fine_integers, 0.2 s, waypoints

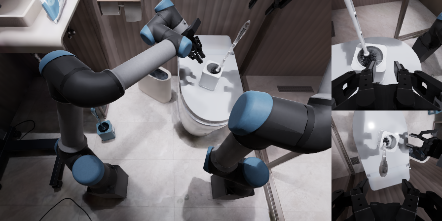R 513 -324 904, 27 17 -95, 18 96 22, 60. L 511 -143 660, -31 -65 -70, -92 37 6, 34. Camera -160 20 1291, 50 1 -86, 1 -100 0
51263,-32399,90440,3041,28581,2931,6024,51144,-14335,65968,13673,-19733,5028,3359

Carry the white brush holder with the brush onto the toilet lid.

51289,-32452,90399,3040,28592,2931,6034,51111,-14231,66651,13629,-19714,5154,3373
